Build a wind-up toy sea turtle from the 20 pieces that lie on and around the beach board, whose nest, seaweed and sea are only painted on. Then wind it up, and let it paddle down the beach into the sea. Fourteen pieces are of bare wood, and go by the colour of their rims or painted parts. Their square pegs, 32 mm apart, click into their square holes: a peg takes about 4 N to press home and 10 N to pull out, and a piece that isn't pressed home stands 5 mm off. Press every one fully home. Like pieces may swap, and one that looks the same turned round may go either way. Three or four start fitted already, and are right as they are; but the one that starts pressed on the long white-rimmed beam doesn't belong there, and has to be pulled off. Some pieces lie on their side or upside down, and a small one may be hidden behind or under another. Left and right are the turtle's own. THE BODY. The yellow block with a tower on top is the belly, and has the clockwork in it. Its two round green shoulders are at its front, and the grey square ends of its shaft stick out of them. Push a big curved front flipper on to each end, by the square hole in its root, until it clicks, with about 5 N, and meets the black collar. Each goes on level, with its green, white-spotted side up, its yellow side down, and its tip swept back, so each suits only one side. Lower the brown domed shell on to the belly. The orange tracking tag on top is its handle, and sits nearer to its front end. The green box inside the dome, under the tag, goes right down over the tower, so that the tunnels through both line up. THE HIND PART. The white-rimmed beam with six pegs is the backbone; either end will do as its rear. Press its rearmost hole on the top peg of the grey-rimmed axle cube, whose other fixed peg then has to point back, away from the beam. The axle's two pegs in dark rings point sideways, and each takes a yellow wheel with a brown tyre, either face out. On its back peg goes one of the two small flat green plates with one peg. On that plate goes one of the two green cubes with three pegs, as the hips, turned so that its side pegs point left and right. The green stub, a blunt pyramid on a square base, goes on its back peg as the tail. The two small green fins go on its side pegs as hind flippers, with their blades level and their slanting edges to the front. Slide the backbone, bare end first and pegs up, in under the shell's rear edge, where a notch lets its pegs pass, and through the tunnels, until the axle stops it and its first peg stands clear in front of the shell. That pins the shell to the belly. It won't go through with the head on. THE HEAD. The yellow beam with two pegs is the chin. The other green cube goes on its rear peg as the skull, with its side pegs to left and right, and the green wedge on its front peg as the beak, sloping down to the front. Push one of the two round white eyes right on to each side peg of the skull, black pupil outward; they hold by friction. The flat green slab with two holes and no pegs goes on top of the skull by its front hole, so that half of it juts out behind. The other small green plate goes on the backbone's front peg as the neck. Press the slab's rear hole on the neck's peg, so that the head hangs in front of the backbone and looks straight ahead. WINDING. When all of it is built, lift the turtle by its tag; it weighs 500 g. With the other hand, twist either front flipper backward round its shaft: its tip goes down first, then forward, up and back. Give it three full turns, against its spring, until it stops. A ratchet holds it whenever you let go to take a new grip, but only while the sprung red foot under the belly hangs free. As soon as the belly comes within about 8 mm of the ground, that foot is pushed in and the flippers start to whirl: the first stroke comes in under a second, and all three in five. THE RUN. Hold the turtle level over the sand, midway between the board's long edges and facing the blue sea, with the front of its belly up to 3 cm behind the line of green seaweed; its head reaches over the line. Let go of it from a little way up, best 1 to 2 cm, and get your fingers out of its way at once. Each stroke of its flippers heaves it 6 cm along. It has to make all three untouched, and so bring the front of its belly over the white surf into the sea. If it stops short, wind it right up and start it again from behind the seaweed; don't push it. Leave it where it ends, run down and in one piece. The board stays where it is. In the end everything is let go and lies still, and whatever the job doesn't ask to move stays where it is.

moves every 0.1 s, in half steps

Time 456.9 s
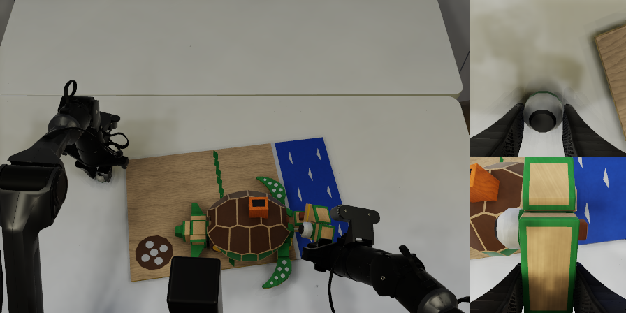C555 R539736367463575554591541506031 L429767426500600500596500474027

R494496504479528525490
R494498504476534529490
R496498504474534530490
R494496504474536532490
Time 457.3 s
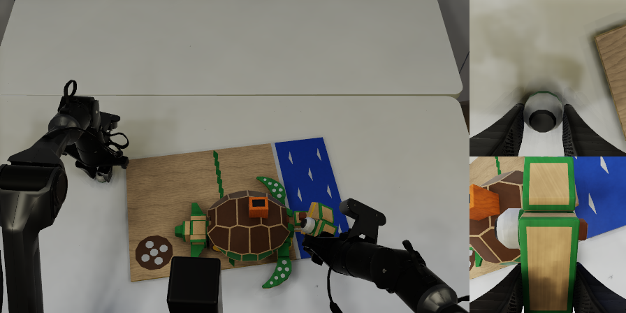C555 R538735367460575552583554485031 L429767426500600500596500474027

R494496504474534532490
R494494504474534532490 L500486500
R494494504476534531490 L500474500
R492494504476534531490 L510456499502500498490
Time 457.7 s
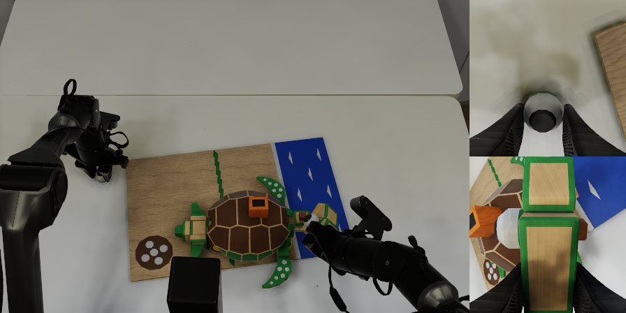C555 R537733368457574551568564464031 L429766426500600499596500474027

R492494504474534532490 L518442501506502496490
R492494504474532530490 L544442508514508493490
R492494504476530529490 L571448512521514489490
R494496504481522523490 L569462510522514491490
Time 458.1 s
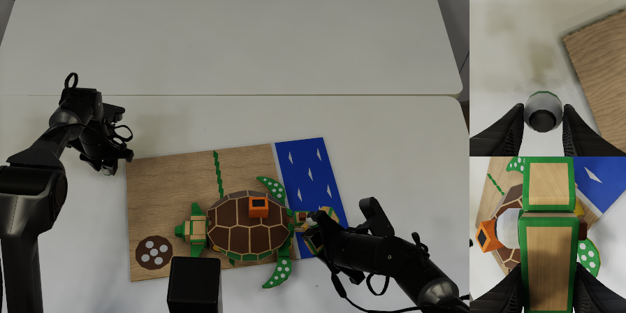C555 R536732369454573551550568446031 L435760426503600504595498470027

R494496504483520521490 L574470506521514489490
R494496504483518519490 L578474504523512489490
R494494504481520521490 L588472503525514487490
R494498502485514515490 L568476504521510489490
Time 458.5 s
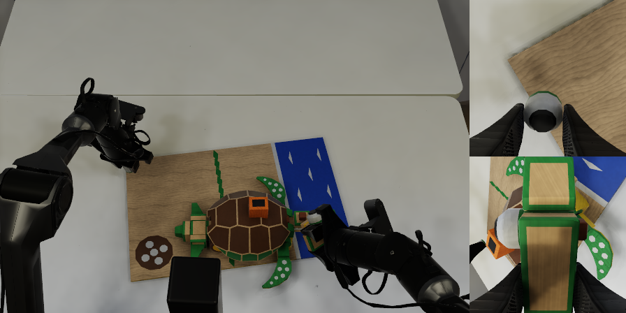C555 R536731370452572551537569437031 L447757426510599513593496463027

R494498502485516517490 L568474502521510489490
R494496502483516517490 L574472498523512489490
R494494504481520521490 L586468495527514486490
R494496502485514517490 L566472498521510489490
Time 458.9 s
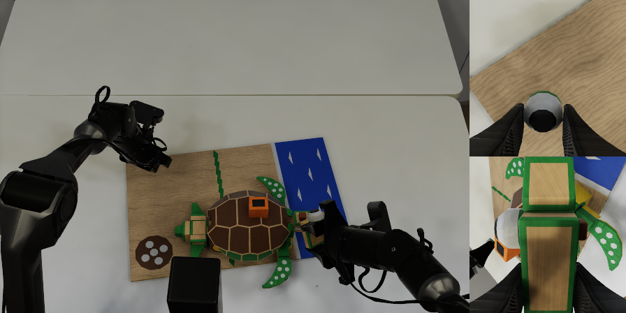C555 R535729370450571550524567430031 L459755425517596522590494456027

R494496502485514517490 L566468494521510487490
R494496504483516519490 L570464490523510485490
R494494504481518521490 L583460483527512484490
R494496502485514517490 L563466488521508487490
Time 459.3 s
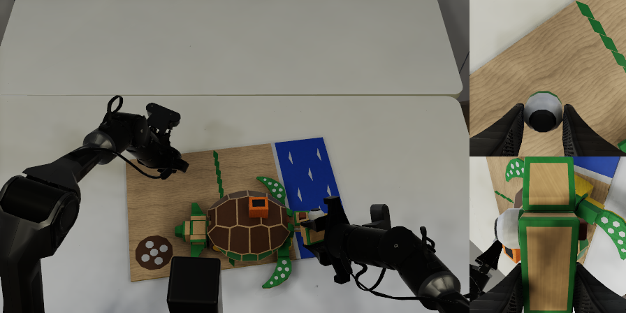C555 R535728371448569550512564424031 L469752423525592530587493450027

R494496502485514517490 L563466486521508487490
R492494504483516519490 L567462480523508485490
R492492504481518521490 L577456474527510482490
R494494504485512517490 L559462481521508487490
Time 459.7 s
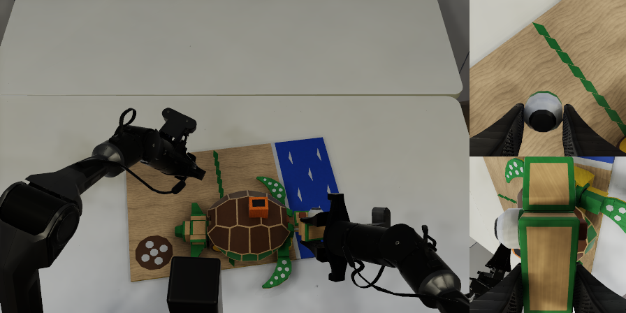C555 R534727372447568551500560420031 L480748419532587537583492445027

R494494502485512517490 L557460479521506485490
R492494504483514519490 L559456473523506483490
R492492504481518523490 L570450462527508480490
R494494504485514517490 L553458475521506485490
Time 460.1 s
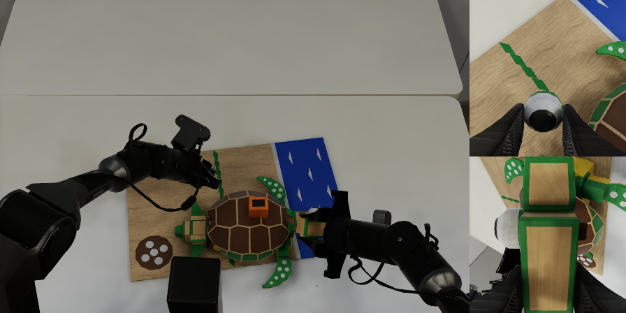C555 R533725373445566551488554417031 L489744414541580544580492441027

R494494504485512519490 L548456471523506485490
R492492504483514521490 L548450463525506483490
R490490505481516523490 L557444451529506478490
R492492502485512519490 L542454466521504483490
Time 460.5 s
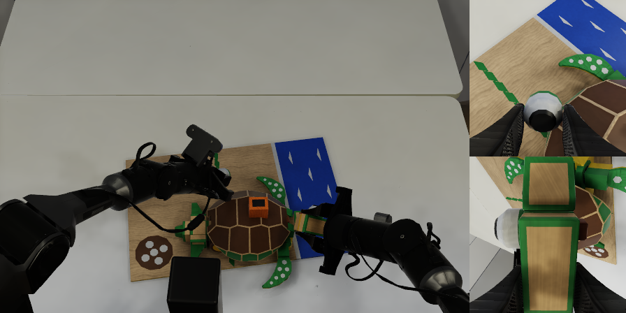C555 R533724374443564552476547415031 L497738407548572550577493436027

R492492504483512519490 L536452462521504481490
R492490504483514521490 L535446454523504479490
R492488506479516525490 L541440444529504476490
R492486506479518527490 L534436436531504474490
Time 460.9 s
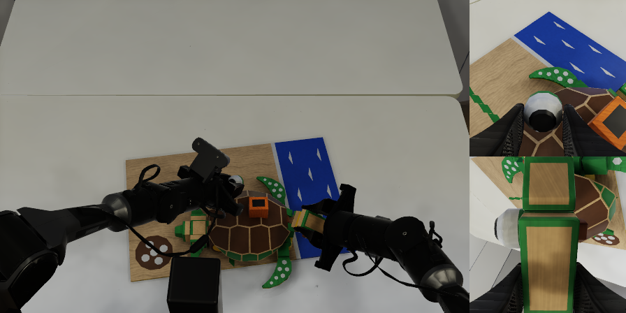C555 R532722375441562552464538415031 L504733399557561555574492433027

R490484507479516527490 L526434434531502474490
R490486507479516527490 L518436437531502474490
R490484507478518529490 L518438435531500474490
R490482509478518531490 L520440431532500472490
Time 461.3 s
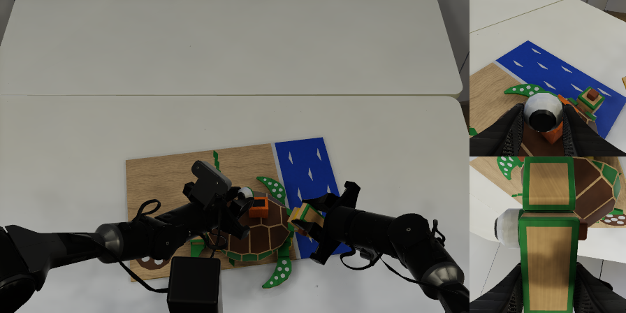C555 R532720376439558553451525416031 L508725387565545562571493430027

R492484506479516527490 L517448443527498476490
R490484509479514527490 L527466446527496478490
R490482509480516529490 L537480446527496480490
R490484509479514527490 L539488450525494483490
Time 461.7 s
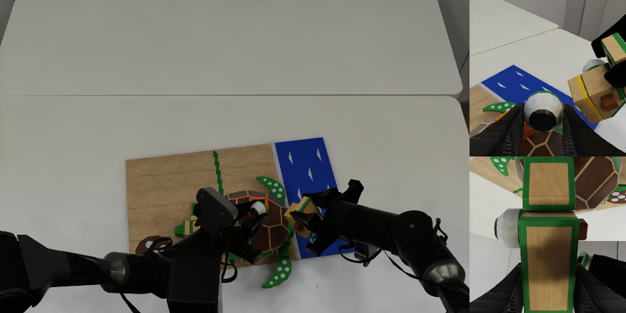C555 R531717378436555554441511420031 L514721377569529567571495429027

R492482508480514529490 L535492450525494487490
R492482506479512527490 L529490452525492487490
R492484506481512525490 L524488457523492489490
R492488504485508519490 L513486473518494491490
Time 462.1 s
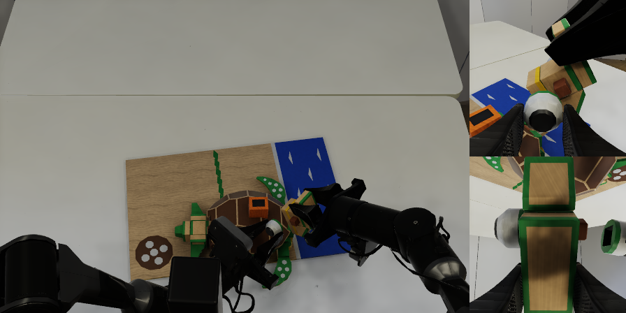C555 R531714379435551555434498425031 L520722369568518571572499431027

R494492502489506517490 L515484489514496491490
R494492502489504515490 L520480501512498491490
R494494500491502513490 L524478501512500491490
R494496500491500511490 L520478499510500493490
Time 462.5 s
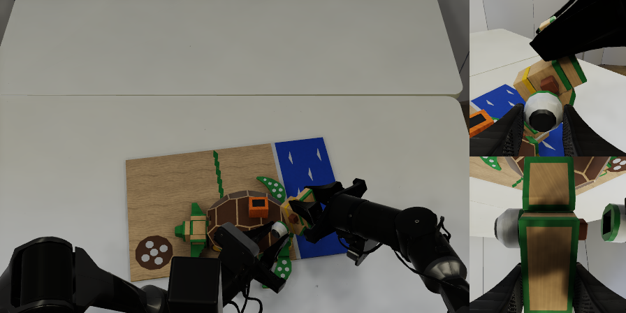C555 R531713380434550556432493427031 L522722369567514573573501432027

R494496500492500508490 L516482501508502494490
R494498498494500508490 L514486505504502496490
R494498498494500506490 L512488507
R494500498494498506490 L508488506
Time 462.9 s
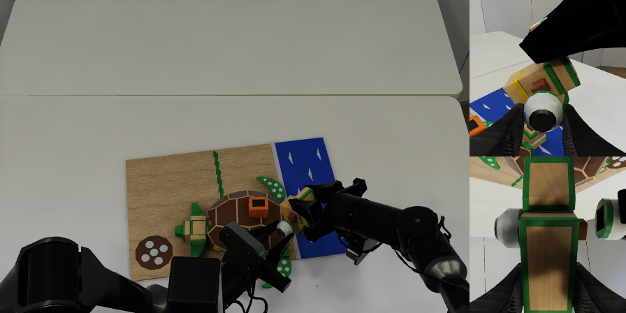C555 R531713380434549556432491427031 L524722369567514573573501432027

R494500498494498506490 L506488502
R496502496496498504490 L504488500
R498504496496498502490 L504486498
R498504496 L502486498
R498502496 L498484500504500496490
R498504496 L498484500504500496490
R498504496 L498484498504500496490
R498502496 L498484498504500496490
R498502496 L500484498504500494490
R498502496 L498484498504500494490
R498504496 L498484500
R498502496 L498484498
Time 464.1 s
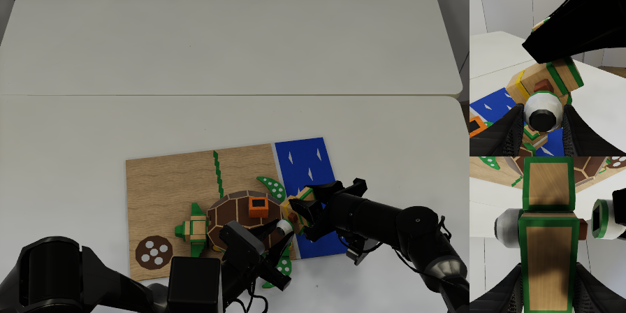C555 R531713380434549556432491427031 L524722370567514573573501432027

R498502496 L498484498
R496502496 L498484498
R496502496 L498484498
R496502496 L500484498
R496502496 L500486498
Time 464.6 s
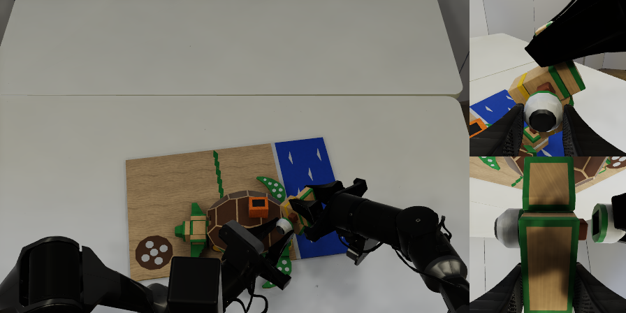C555 R531713380434549556432491427031 L524722370567512573574501433027

R496502496 L500490498
R496502496 L500492496
R498502496 L500492496
L500492498
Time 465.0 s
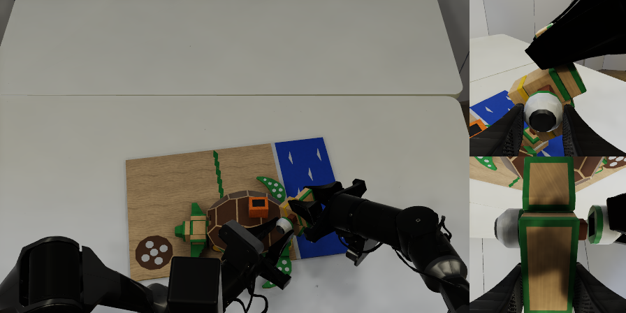C555 R530713379433549555433490427031 L524721370567512573574501433027

L500492498
L500492496
L500492498
L500492498
L500492498
L500492498
L500492498
L496492494493500490490
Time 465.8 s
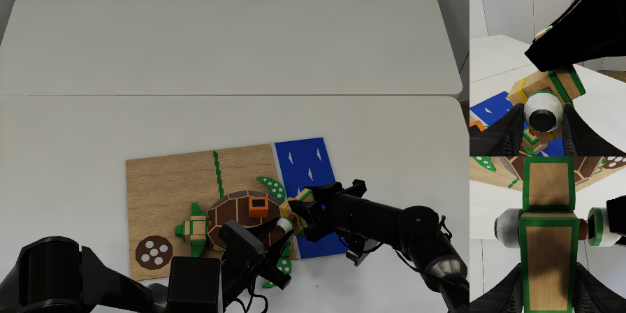C555 R530713379433550555433489427031 L524721370567511573574500432027

L492490494487498483490
L492494492476496473490
L491496490472496468490
L491500490468494464490
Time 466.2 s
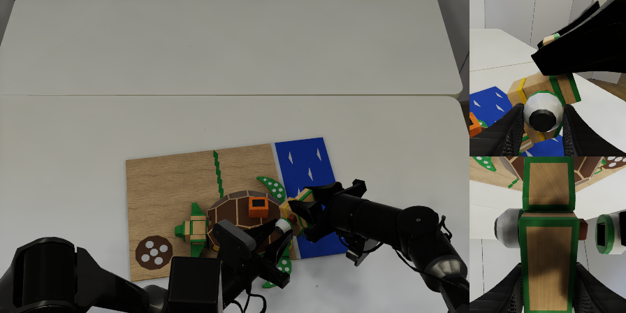C555 R530713379433550555433489427031 L524720369568510573573482434027

L490500493466494464490
L492500496468494466490
L494500498470494470490
L502506502479496481490
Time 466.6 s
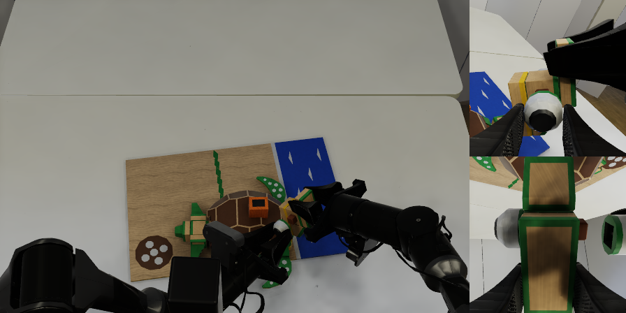C555 R530713379433550555433489427031 L523719368568510573569458441027

L508508504487498491490
L512508507492500496490
L516510507494502498490
L514512507
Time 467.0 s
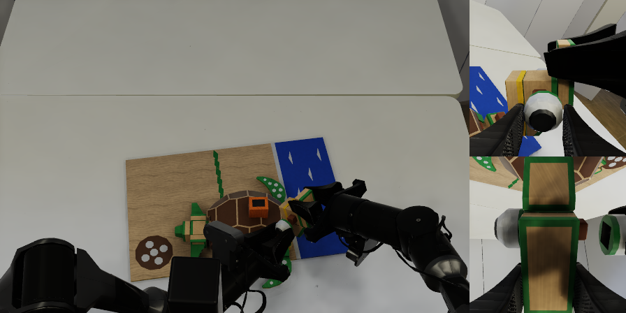C555 R530713379433550555433489427031 L524719368568510573568453443027

L512512507
L510510505
L508508506
L504506504
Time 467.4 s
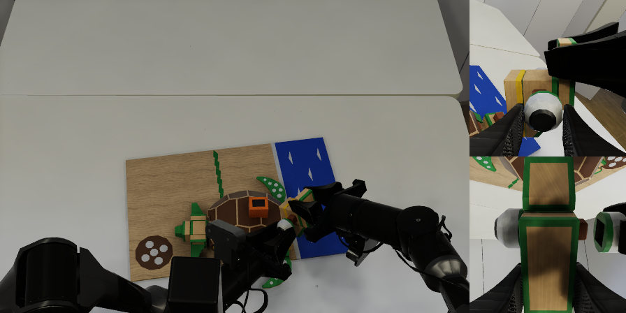C555 R530713379433550555433489427031 L525720369568510572567453443027

L500504504500498502490
L500504504
L500504504
L498504506
L498504506
L500504504
L500504504
L500504506
L500504506
L500504504
L500504504
L500502504
L500504504
L500504504
L504506508
L509508510
L509508510
L508508508498500502490
L508506508
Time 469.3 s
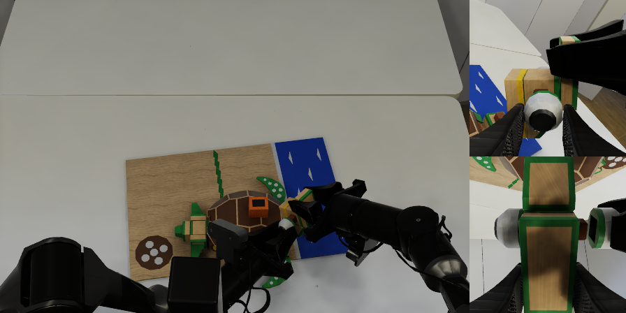C555 R530713379433550555433489427031 L525721370568511573568453444027

L508504506
L508506504
L508508504
L508508504
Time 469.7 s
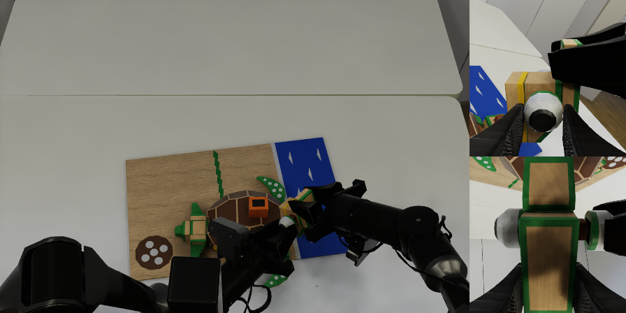C555 R530713379433550555433489427031 L526720370567511573568452444027

L510508503
L510506505
L512506505
L510506505
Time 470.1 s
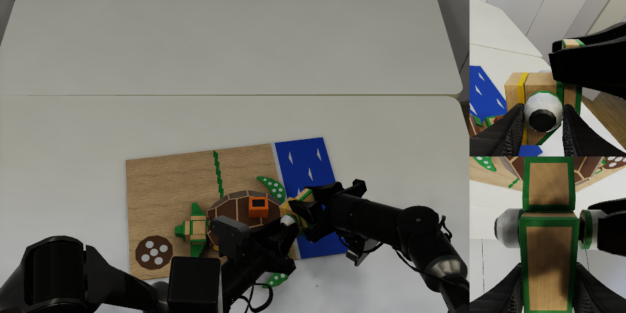C555 R530713379433550555433489427031 L526721371567511573568452444027

L508506502
L504504502
L500500502500500502490
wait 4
R492500492500498502490 L506504508
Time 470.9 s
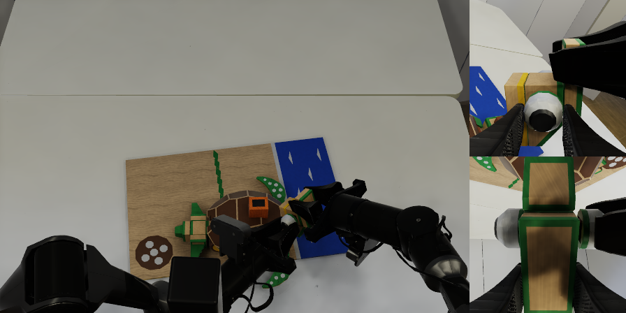C555 R530713379433550555433489427031 L526721371567511573568453444027

R483500483498494504490 L513506513
R481500479496492504490 L513506519498498500490
R477500475496492506490 L513504521
R474498473494490506490 L509500518502496496490
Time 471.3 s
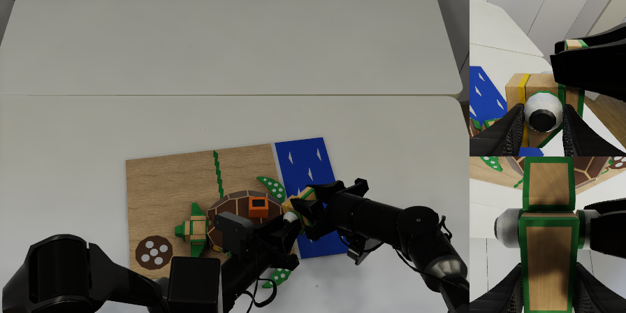C555 R532714380435550557431490428031 L528721373567512573569453445027

R472498472494488506490 L505498512506494494490
R468498468494486508490 L503494510502498498490
R468498468494486508490 L503488510498504502490
R477498475496488506490 L500496504
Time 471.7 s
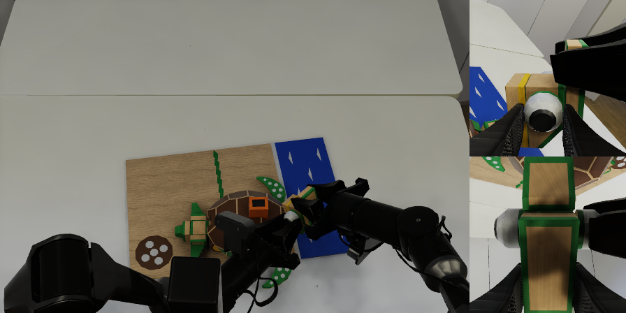C555 R532714381435550557430491429031 L528721374567512573569453445027

R483498481496492504490 L498502500
R487498487498494502490 L498506498502498498490
R487498487498494502490 L498506496
R489498491 L496500494
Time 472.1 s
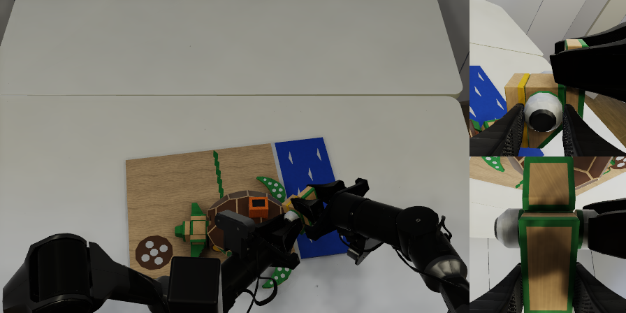C555 R532714381435550557431491429031 L528721373567512573569453445027

R494498496500496502490 L494496492504500498490
R498498500500498500490 L493492490
L496492492
R498498500 L498492494
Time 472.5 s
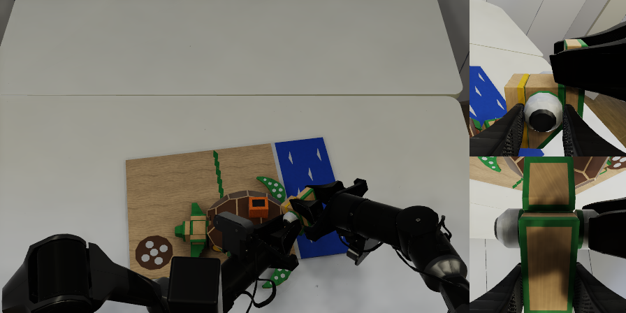C555 R531714380434550556431490428031 L527721373567512573569453444027

R496498498 L500496496
R494498494500498502490 L500500498
R496500494
R498500496
R496500496
R496500494
R496500494
R496500494
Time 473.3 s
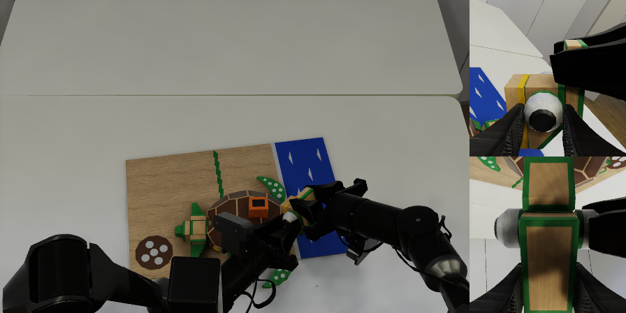C555 R531713380434550556432490428031 L527721373567511573568453444027

R496500494
R496500496
R496500496
R496500496
R496500496
R496500496
R498500496
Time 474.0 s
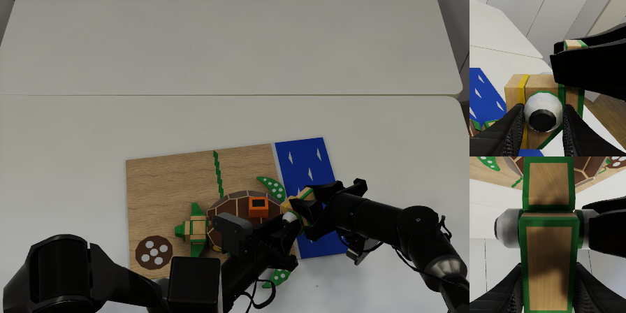C555 R531713380434550556432490428031 L527721373567510573568453444027

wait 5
R491500488498496502490 L506502506498500500490
R483500479496492504490 L509504514
R477498475494490506490 L509504520
R472496472494488506490 L511504525
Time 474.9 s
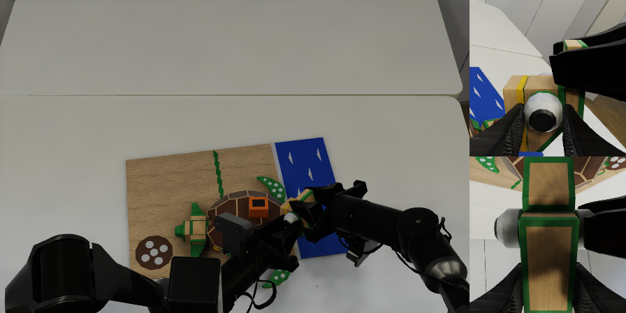C555 R531714380434550556431490428031 L528722373568510573568453443027

R473494475494488506490 L507498524502496494490
R470494474494488506490 L503494520505492490490
R468494470494486508490 L501490518498498498490
R468494470494486508490 L501486516492506506490
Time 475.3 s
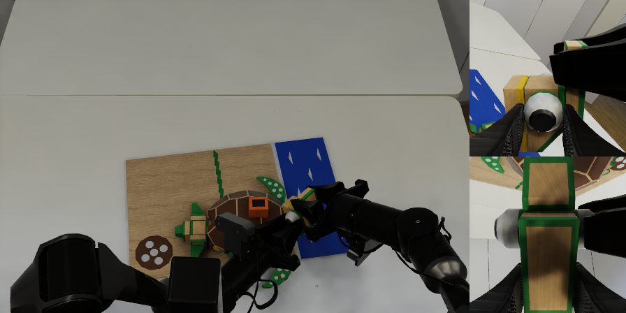C555 R532714380435550557430491429031 L528722374568509573567453443027

R470494474494486506490 L501492516492498506490
R473496475494486506490 L499498516498486502490
R471496476496486506490 L497502516504494496490
R471496476496486506490 L497504516506506494490
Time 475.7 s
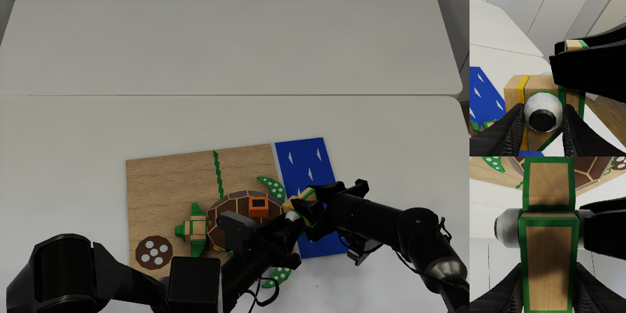C555 R532714380435550557430491429031 L529722374568511573568453444027

R471496476494486506490 L499500514502504496490
R471496476494486506490 L501496512498496500490
R477496481494490504490 L498496506496494502490
R483496487496492502490 L496496502
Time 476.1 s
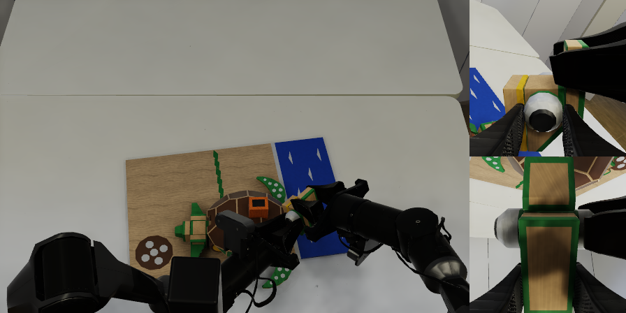C555 R532714380435550557431491429031 L528722374569510572567453443027

R488496493498492502490 L494496502498498500490
R488496493498492502490 L494494504
R492496496500494500490 L494494500
R498496502500496500490 L494492496500500498490
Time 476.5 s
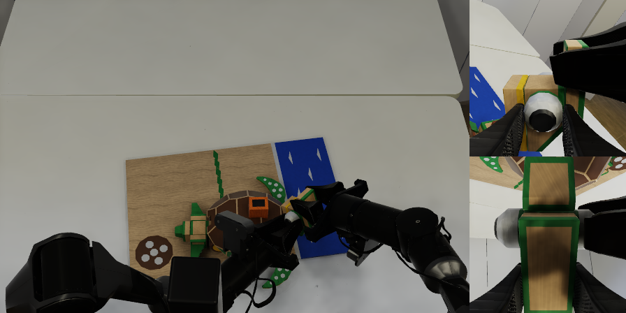C555 R531714380434550557431491428031 L528722373569510572567452443027

R500498504500498500490 L496492494
R500498504 L496492496
R500498506 L496492498
R500498506 L498492500
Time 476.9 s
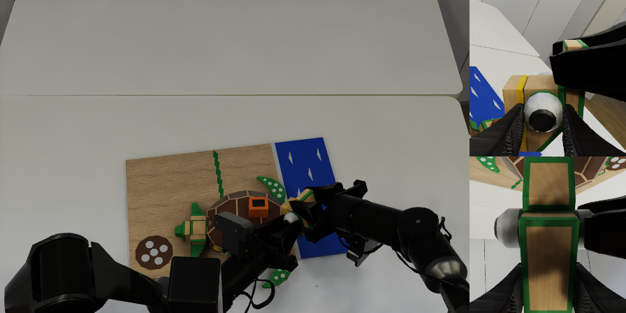C555 R531714380433550556432490427031 L528722373569510572567453443027

R500498506 L498494500
R498496502 L498496502
R496496498500498502490 L500498502498500500490
R498496500
hold
R496496500
R496498500
R496498500
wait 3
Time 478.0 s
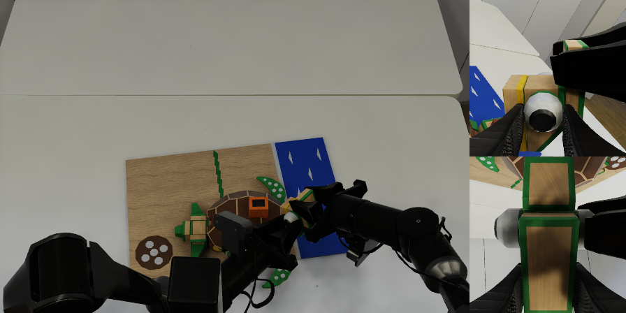C555 R531714380433550556432490427031 L528721373569511572567452443027

hold
hold
L500500502500500500526
L500500502500500500526
L500500502502498500519
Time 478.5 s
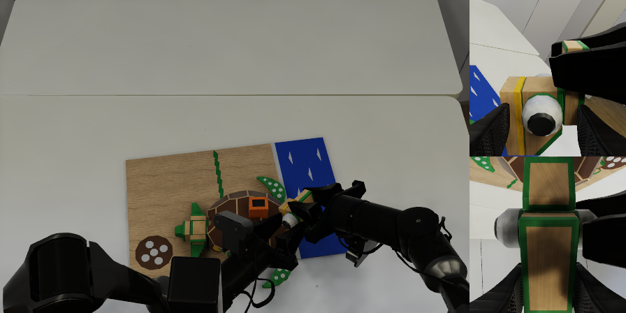C555 R530714379432549554433489426031 L528721373569511571567452443050

R504498504
R504498506
R504498506
R504498506
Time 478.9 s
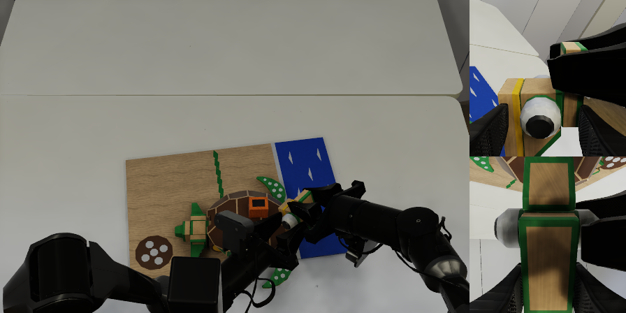C555 R530714379432549554433489426031 L528721373569510572567452443051

R498502506500494492490 L490498495
R492506508497486484490 L479496489
R491514511497476474490 L465496478
R495522512496470468490 L452496471498500502500
